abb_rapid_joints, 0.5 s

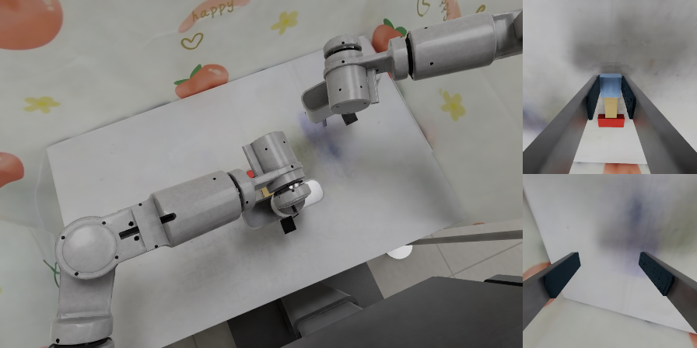R joints 1 94 -22 -68 -85 -83 71, 451 -240 84, 0 -24 -97, -1 97 -24, 79. L joints -2 113 26 -67 81 -66 -88, 297 -3 44, 7 0 -100, 0 100 0, 26. Camera 216 73 833, 22 -9 -97, -39 -92 0
T_ROB_R: MoveAbsJ [1.3,94.4,-21.8,-67.7,-85.1,-83.4,70.7], vmax, fine, tool0;
T_ROB_R: g_MoveTo 79.1;
T_ROB_L: MoveAbsJ [-2.1,112.7,26.0,-66.9,81.5,-66.0,-88.3], vmax, fine, tool0;
T_ROB_L: g_MoveTo 26.1;

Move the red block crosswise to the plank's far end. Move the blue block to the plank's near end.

T_ROB_R: g_MoveTo 78.9;
T_ROB_L: MoveAbsJ [0.2,113.0,27.9,-66.3,82.8,-64.4,-89.1], vmax, fine, tool0;
T_ROB_L: g_MoveTo 14.6;
